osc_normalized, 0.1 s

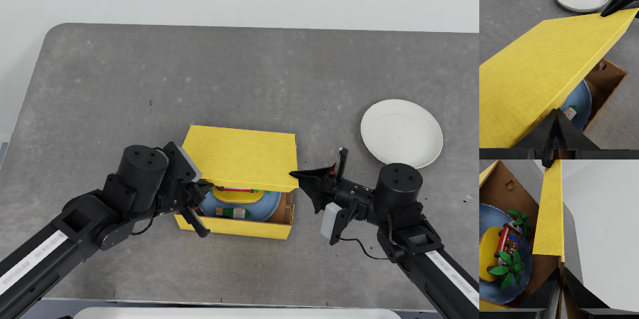R 295 -109 189, 49 83 -25, 52 -5 85, 2. L 269 53 194, 43 -61 -66, -82 -58 0, 0. Camera -1 -2 848, 45 0 -89, 0 -100 0

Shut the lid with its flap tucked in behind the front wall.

[0.000, 0.000, 0.000, 0.000, 0.000, 0.000, 1.00, 0.002, 0.002, -0.002, 0.000, 0.000, 0.000, 1.00]
